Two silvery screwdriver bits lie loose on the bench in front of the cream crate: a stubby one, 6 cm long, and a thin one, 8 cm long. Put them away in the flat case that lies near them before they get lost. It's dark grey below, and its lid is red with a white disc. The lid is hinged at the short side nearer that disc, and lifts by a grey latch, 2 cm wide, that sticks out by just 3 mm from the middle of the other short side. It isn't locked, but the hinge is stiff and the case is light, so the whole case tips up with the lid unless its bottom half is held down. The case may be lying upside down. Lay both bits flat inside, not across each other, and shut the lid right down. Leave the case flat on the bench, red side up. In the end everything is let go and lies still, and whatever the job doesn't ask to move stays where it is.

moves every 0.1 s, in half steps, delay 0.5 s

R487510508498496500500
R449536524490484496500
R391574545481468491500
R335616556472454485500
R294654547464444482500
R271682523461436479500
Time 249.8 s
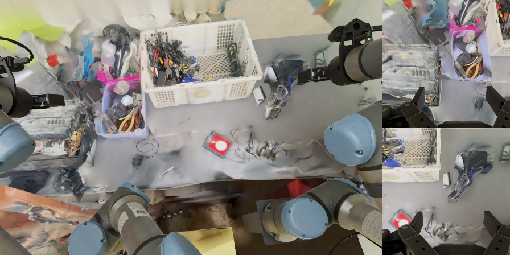C566 R590637349495589546599500511088 L397637329496589546599498513087

R265700489459432477500
R351632481476456484500
R363634461476458484500
R370640442476458484500
R340680417469446477500
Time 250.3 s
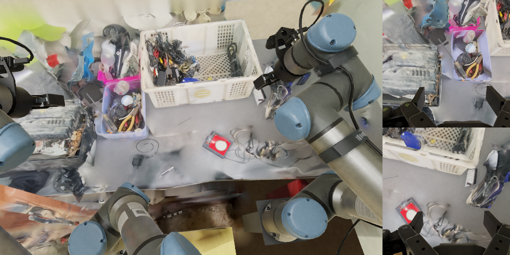C566 R554663359493597523589496545088 L397637329496589546599498513087

R387640422477458482500
R432590446486472488500
R472540475493488495500
R493512493
hold
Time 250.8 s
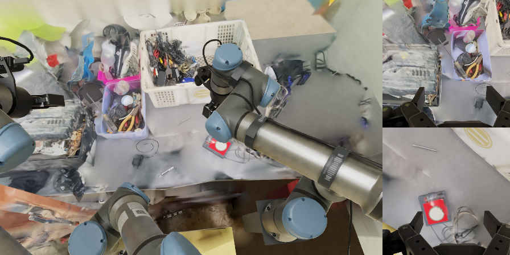C566 R518699348503600500564498577088 L397637329496589546599498513087

hold
hold
R501530504
R506592511
R518648513
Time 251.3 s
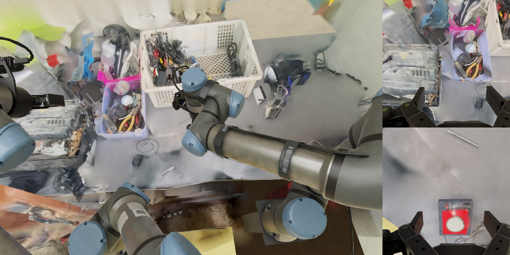C566 R509710342509599494555500584088 L397637329496589546599498513087

R523638510
R518576503
R506520501
hold
hold
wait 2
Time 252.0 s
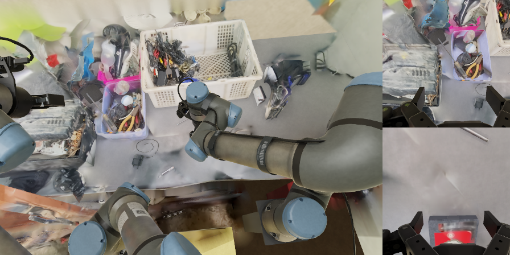C566 R512732344509599494555500584088 L397637329496589546599498513087

R500506500500500500460
R500514500500500500460
R500518500500500500460
R502518498500500500465
R504512499500500500480
R505510497500500500489
R507506495
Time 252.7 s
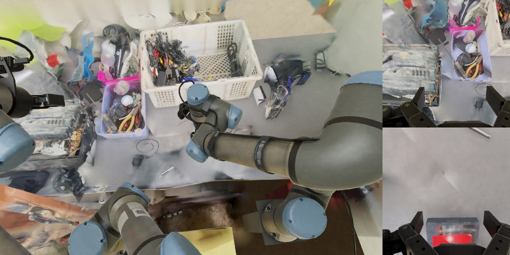C566 R512733344509599494555500584071 L397637329496589546599498513087

R509506495
R509504495
R507500495
R507500495
R507500495
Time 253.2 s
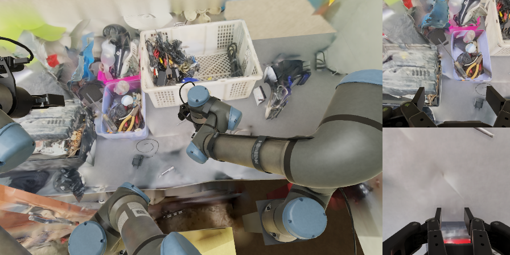C566 R513736343509599494555500584036 L397637329496589546599498513087

R505500497500500500464
R502500498500500500464
R500500500500500500464
R500500500500500500480
R500500500500500500481
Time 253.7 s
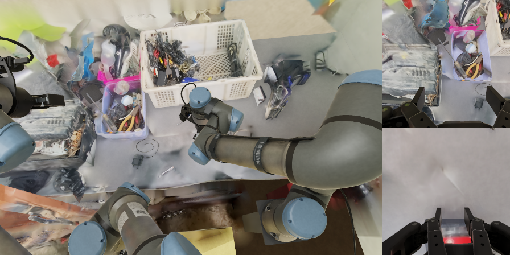C566 R514736342509599494555500584036 L397637329496589546599498513087

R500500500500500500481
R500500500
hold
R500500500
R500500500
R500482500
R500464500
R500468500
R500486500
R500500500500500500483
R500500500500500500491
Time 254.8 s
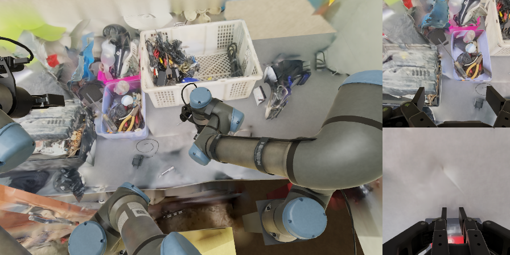C566 R515736342509599494555500584020 L397637329496589546599498513087

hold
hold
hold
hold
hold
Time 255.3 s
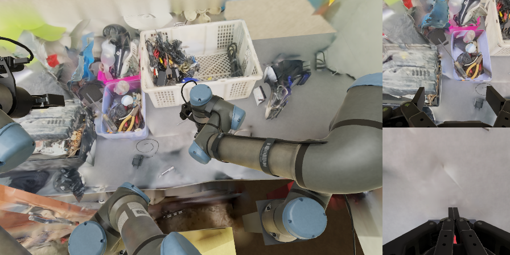C566 R515732342509599494555500584000 L397637329496589546599498513087

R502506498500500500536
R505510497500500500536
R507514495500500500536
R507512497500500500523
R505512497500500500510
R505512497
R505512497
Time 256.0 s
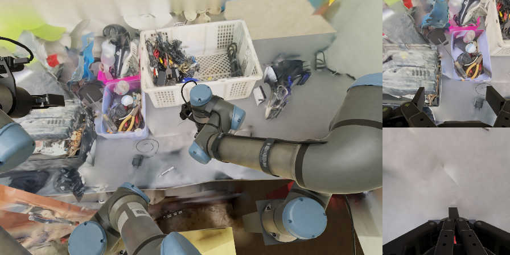C566 R515732342509599494555500584013 L397637329496589546599498513087

R505510497
R505508497
R507508497
R507508497
R505506497
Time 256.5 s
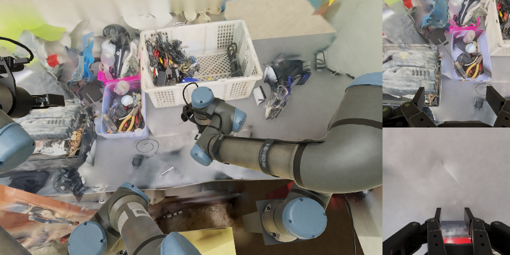C566 R516734341509599494555500584036 L397637329496589546599498513087

R505504497
R505502497
R505502497
R505502497
R504502499
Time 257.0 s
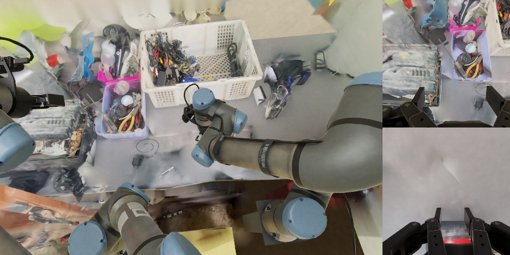C566 R517736341509599494555500584036 L397637329496589546599498513087

R505500497
R505500497
R505500497
R504500499
R504500499
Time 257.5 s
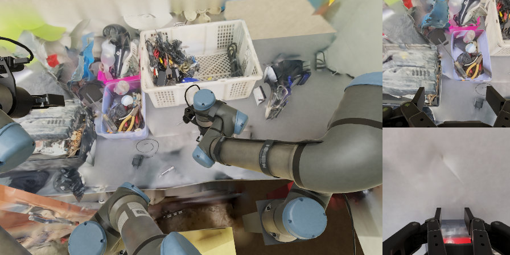C566 R517736340509599494555500584036 L397637329496589546599498513087

R505500497
R505500497
hold
hold
hold
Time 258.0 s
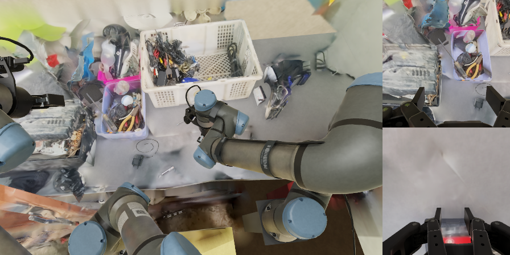C566 R518736340509599494555500584036 L397637329496589546599498513087

hold
R500500500500500500464
R500500500500500500464
R500500500500500500464
R500500500500500500480
R500500500500500500481
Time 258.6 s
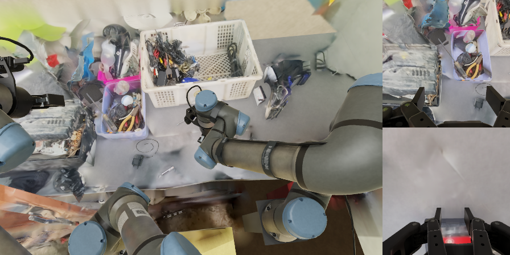C566 R519736339509599494555500584036 L397637329496589546599498513087

R500500500500500500481
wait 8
R500498502500508500490 L500500500502474486500
R499496504500518500490 L500500500502450474500
R497494506502530500490 L500500500504430464500
R495494507502538500490 L500500500502430464500
R495496507502544502490 L500500500504430464500
R494496509500546502490 L500500500504430464500
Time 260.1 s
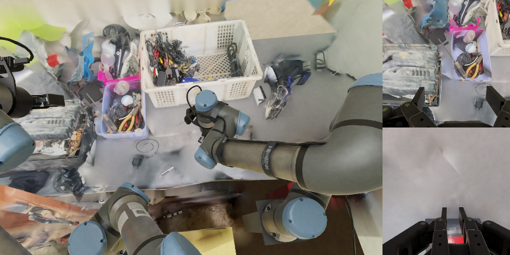C566 R519736339509599494555500583020 L397637329496589546599497515087

R495500507500546502490 L500500500504430464500
R494500509500544500490 L500500500504428464500
R496502510500544500490 L500500500504430464500
R496500510500542500490 L500500500504434466500
R497502506500530500490 L500500500502456476500
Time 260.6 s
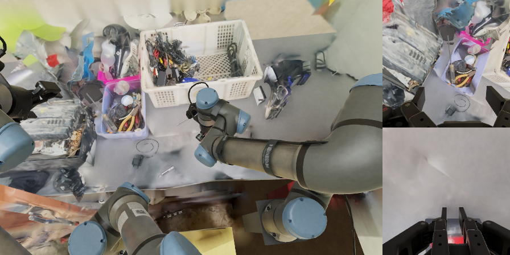C566 R518735341506600493577500564020 L397637329496589546572471563087

R495500505500526500490 L500500500502458478500
R495500505500526500490 L498500500502460478500
R495500507500530502490 L498500500502454476500
R497500506500528502490 L498500500502458478500
R497502506498528500490 L500498500502456478500
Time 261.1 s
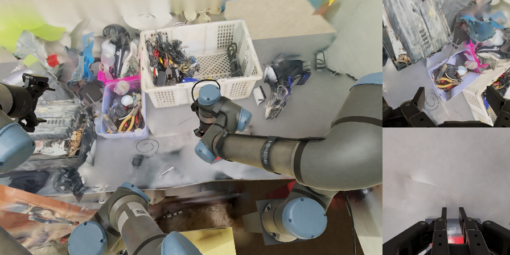C566 R518735342504600492593500536020 L397637329495589546522456587087

R497502504498530500490 L500498500504456478500
R497502504498520500490 L500500500503468484500
R497502504500518500490 L500500500503470484500
R499504504498518500490 L500500500501468484500
R499504506498524500490 L500500500502460478500
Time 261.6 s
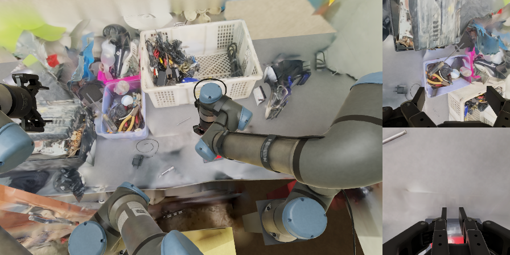C566 R517735344501600491599500516020 L397637329496589545485454588087

R497502506498520500490 L500500500501468484500
R497504504500516500490 L500500500503460480500
R497504504500516500490 L500500500502452476500
R498506502500512500490 L500500500502454476500
R500504500498508500490 L500500500500476486500
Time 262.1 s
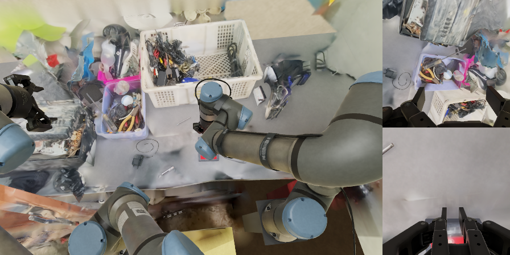C566 R517735344500599490600500499020 L397637329496589546456457579087

L500498500501492496500
hold
hold
hold
hold
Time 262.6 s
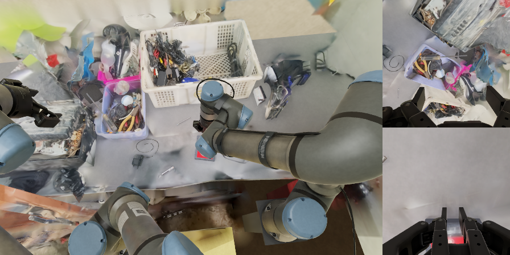C566 R516736345499599490599500488020 L397637329496589545428465561087

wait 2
L503504507500504500500
L514520525497512495500
L536546551494522489500
L564576578488532484500
L594600593487542480500
L630624599481550479500
L663646592478554476500
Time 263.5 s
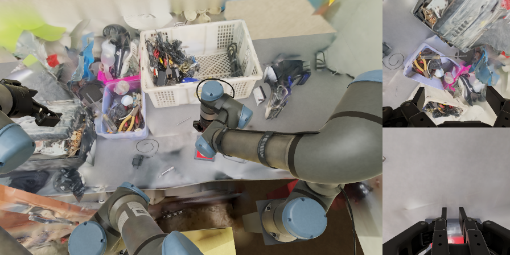C566 R516736345499599489599500488020 L398637330497589546429466562087

L696664577473558477500
L719676551473558479500
L734682517470558483500
L736680482470556485500
L723672452469552489500
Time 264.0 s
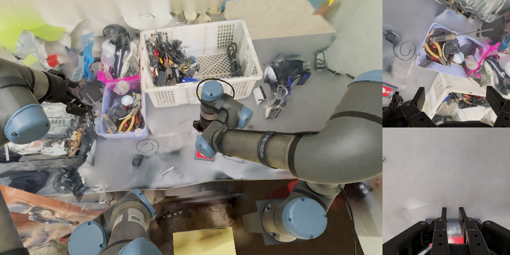C566 R516736345499599489599500488020 L421659350523592532450483585087

L696656429473546491500
L663634422476538496500
L619602429482530497500
L573564449488518498500
L531530475494508499500
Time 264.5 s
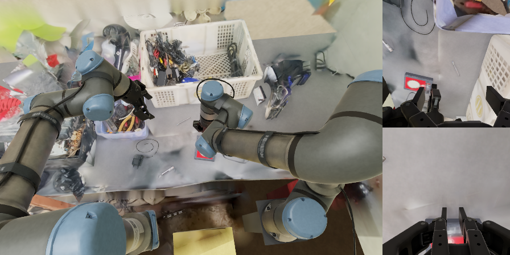C566 R516736345499599489599500488020 L471699353542591496491509599087

L508510491
L500504498
hold
hold
hold
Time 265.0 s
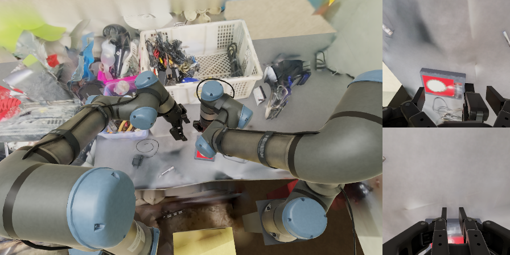C566 R516736345499599489599500488020 L496719340541588476512521597087

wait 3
L506510503500500500460
L509520510500502500460
L512528514500502500460
L510528516500502500460
L510526512502500500460
L508524512502500500460
L509520510500500500468
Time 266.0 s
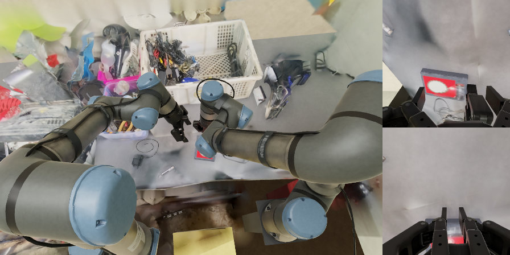C566 R516736345499599489599500488020 L497721340541588475512521597071

L505522505500500500482
L505518505500500498493
L504518501
L504516501
L502516500
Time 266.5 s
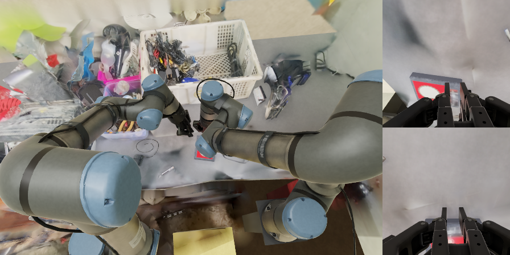C566 R516736345499599489599500488020 L499727343541588475513521597006

L502514498
L502514498
L502512498
L502510500
L504508499
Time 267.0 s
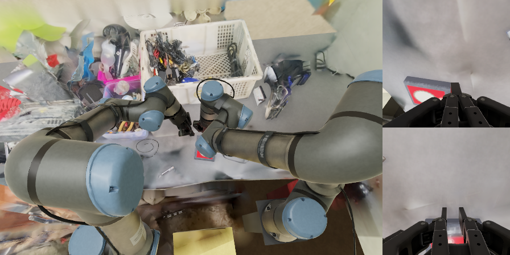C566 R516736345499599489599500488020 L500731343541588475513521597000

L504506501
L504506499
L502506500
L502506498
L502506500
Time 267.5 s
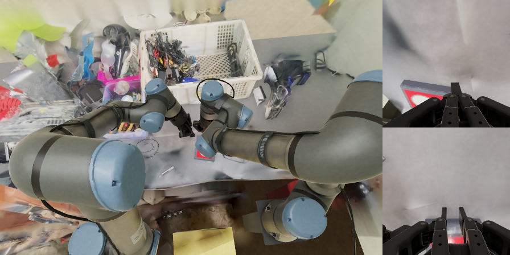C566 R516736345499599489599500488020 L500733343541588475513521597000

L504504501
L504504501
L506500501
L506500501
L506500501
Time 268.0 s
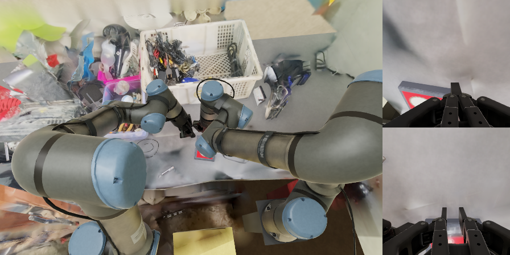C566 R516736345499599489599500488020 L501734343541588475513521597000

L506500501
L506500501
L506500501
L504500501
hold
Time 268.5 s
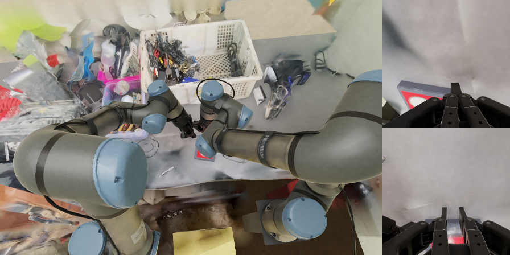C566 R516736345499599489599500488020 L502735343541588475513521597000

hold
hold
hold
L504500501
L504500501
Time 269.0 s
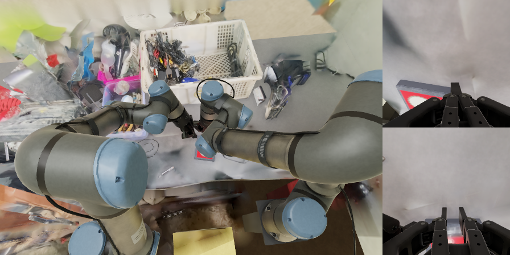C566 R516736345499599489599500487020 L503735343541588475513521597000

L504500501
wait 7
R498496500504500501490
R498494500506500499490
R498488500511500498490
R498484502512500498490
R496478499518500499490
R496476499520500499490
R496474497522498500490
R496474497522498500490
R496476497520498499490
R496478497519500497490
R496486497510500500490
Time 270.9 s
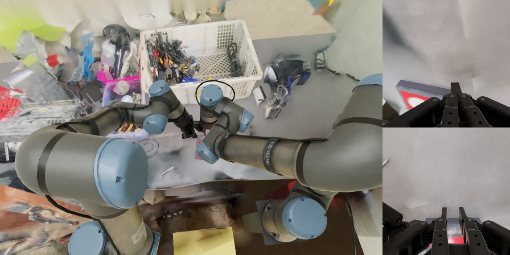C566 R517733345501600501599499487020 L503735343541588475513521597000

R496492497
hold
hold
hold
hold
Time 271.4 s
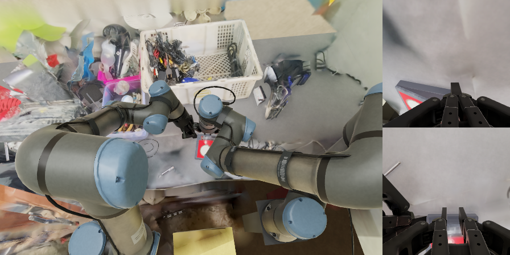C566 R517728345503599515599499487020 L503735343541588475513521597000

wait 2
L498498502
L494498501
L494490501
L496482501
L506484501
L514490502
L514500500
L508506501
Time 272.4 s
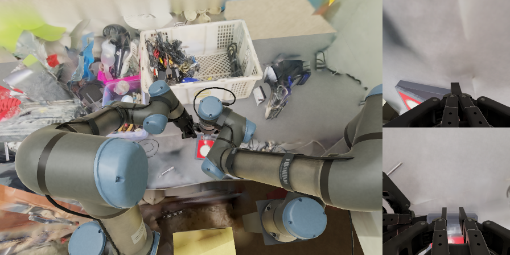C566 R516728345502599515599500487020 L502735343541588475513521597000

R500492498509500497490 L502508502
R500484498515500496490 L500506500
R499474494525500496490
R499472494529500497490
R499476492525500498490
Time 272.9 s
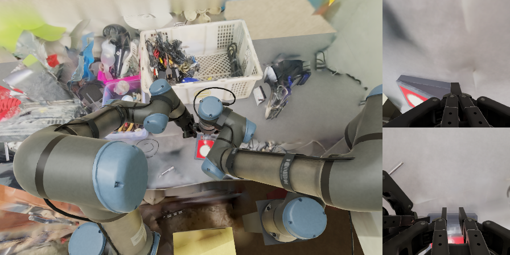C566 R516728344502599515599500488020 L504733343541588475513521597000

R499476494523500498490
R498474489525500496490
R498472488529500495490
R498472486531500497490
R498474486529500497490
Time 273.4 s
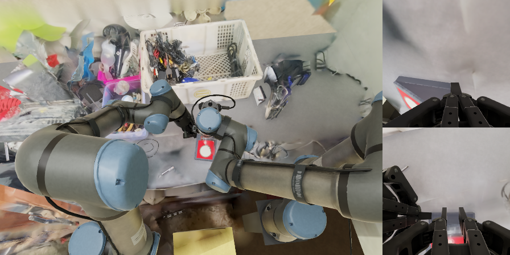C566 R516723343505595532599499488020 L504734343541588475513521597000

R497472483529500497490
R497474481529502495490
R497474479531500497490
R497476481531500497490
R497478479529500497490
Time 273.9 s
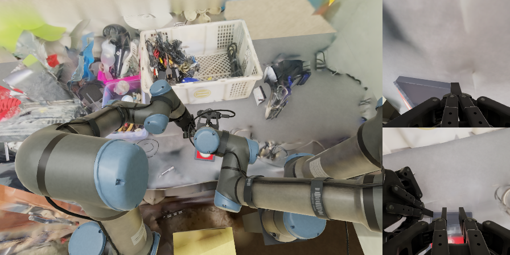C566 R516717340507586551599500488020 L504734343541588476513521597000

R495478479529502495490
R496480477529500495490
R496480477531500497490
R496482475531500497490
R496482473529500497490
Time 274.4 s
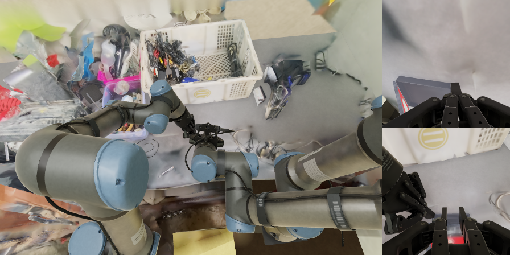C566 R515712336509572569599499487020 L504734343541588476513521597000

R496484473529500495490
R495484471529500497490
R492486472531500497490
R493488470529500497490
R493490470531500495490
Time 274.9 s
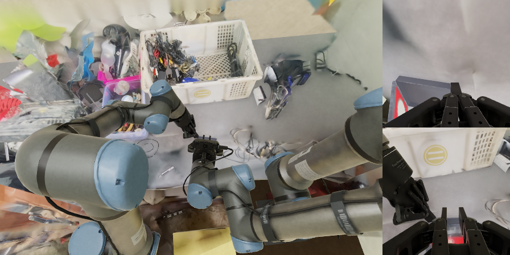C566 R514708330512553584599499487020 L504734342541588475513521597000

R494492477523500498490
R496496489511498498490 L494492501
L488482502
L485472504500500500526
L489466504502500500526
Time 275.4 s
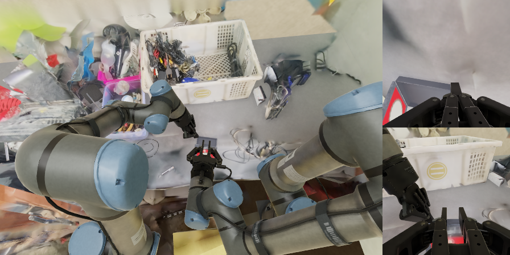C566 R514705324513532594599499486020 L504734342541588475513521597000

L493464505502500500526
L493464503502500500514
L491464503
L493472503
L495470503
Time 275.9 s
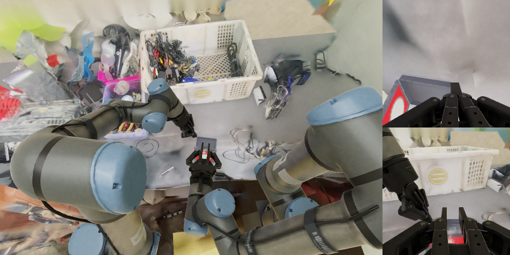C566 R513704322513528595599499487020 L502731343541588475513521597012

L497470504
L497466504
L497470504
L497472504
L497474504
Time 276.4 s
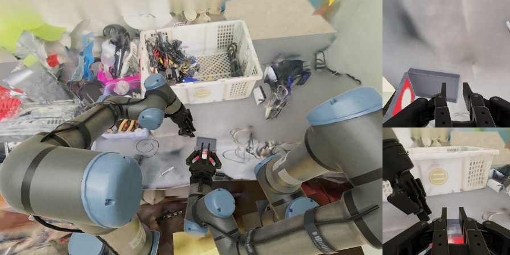C566 R513704322513528595599499487020 L501724343541588475513521597026

L497476504
L498480502
L498480502
L500484502
L499484504
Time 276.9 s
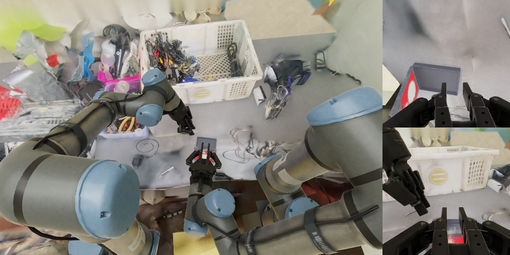C566 R513704322513528595599499487020 L500718343541588475513521597026

L500486502
L500486502
L500486502
L499488504
L498488502
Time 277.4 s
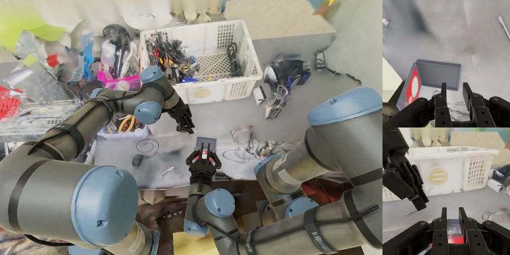C566 R513704322513528595599499487020 L500715343541588475513521597026

L498490502
L500488502
L500490502
L500490502
L500492502
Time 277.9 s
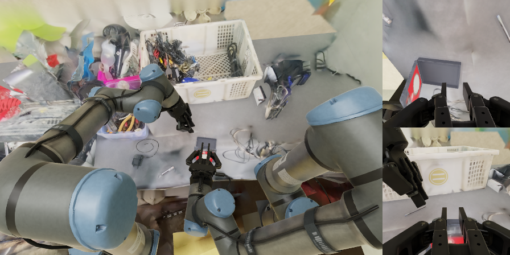C566 R513704322513528595599499487020 L499713343541588475513521597026

L500490502
L500490502
L500490502
L500490502
L499490504
